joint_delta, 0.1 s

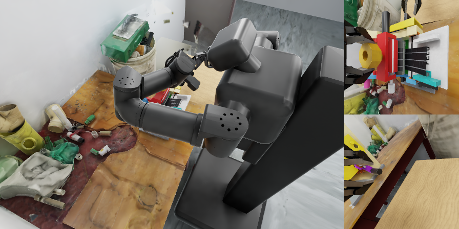R joints 11 -53 8 -90 -165 34 -37, 374 -277 82, 41 70 -59, -78 -6 -62, 33. L joints -97 10 -109 -120 -34 29 -88, 366 -82 260, 52 4 -85, -7 100 0, 52. Camera -1 540 1028, 25 -52 -82, -90 -44 0

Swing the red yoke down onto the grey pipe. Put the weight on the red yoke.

R500500500500500500500501 L495495494498509509504458
